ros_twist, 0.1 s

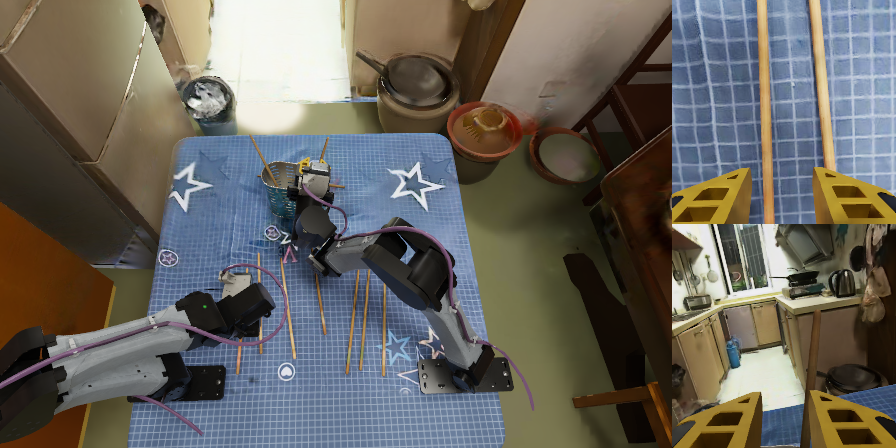R 431 7 199, 98 -13 16, -10 -98 -15, 20. L 133 174 32, 35 -3 -94, -2 -100 2, 29. Camera -110 -19 920, 47 -2 -88, -3 -100 1

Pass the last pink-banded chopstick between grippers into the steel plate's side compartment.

right_twist: {linear: {x: 0.000, y: 0.000, z: 0.000}, angular: {x: 0.00, y: 0.00, z: 0.00}}
right_gripper: {position: 0.020}
left_twist: {linear: {x: -0.006, y: 0.012, z: -0.029}, angular: {x: 0.05, y: 0.03, z: 0.00}}
left_gripper: {position: 0.030}
